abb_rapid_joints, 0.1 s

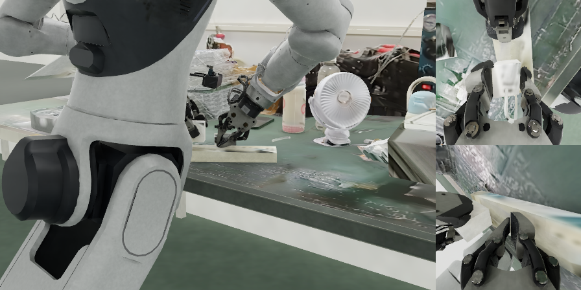R joints -23 -93 -6 -50 18 2 62, 301 153 35, -40 48 -78, 52 -58 -62, 0. L joints 109 -46 -79 -127 60 -20 -55, 262 196 68, 31 -39 -87, -77 -64 1, 36. Camera -585 -868 377, 63 73 -25, 76 -65 0
T_ROB_R: MoveAbsJ [-22.9,-92.9,-5.7,-50.5,18.1,1.7,62.5], vmax, fine, tool0;
T_ROB_R: g_MoveTo 0.0;
T_ROB_L: MoveAbsJ [108.9,-46.3,-78.8,-127.0,59.6,-19.7,-54.6], vmax, fine, tool0;
T_ROB_L: g_MoveTo 36.5;

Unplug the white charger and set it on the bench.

T_ROB_R: MoveAbsJ [-23.0,-92.7,-6.1,-50.6,17.9,2.3,62.4], vmax, fine, tool0;
T_ROB_L: MoveAbsJ [109.3,-45.7,-79.9,-128.6,58.4,-19.4,-55.6], vmax, fine, tool0;
T_ROB_L: g_MoveTo 0.0;
